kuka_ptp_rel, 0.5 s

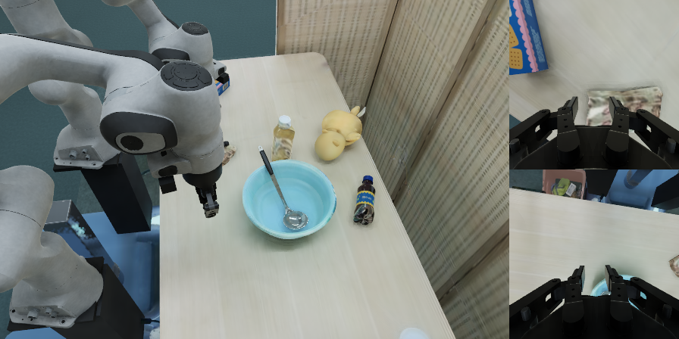R joints -5 -32 9 -147 5 115 123, 372 -223 307, 0 0 -100, -20 98 0, 30. L joints -9 -4 15 -162 2 157 -85, 361 281 80, -1 -1 -100, 70 -72 0, 45. Camera 418 -664 962, 7 62 -78, 99 -12 0

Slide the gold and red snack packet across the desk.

L: PTP_REL {A1 -3.70, A2 0.39, A3 -4.35, A4 -0.05, A5 -1.17, A6 0.28, A7 -5.01}
L: GRIP(44.9)
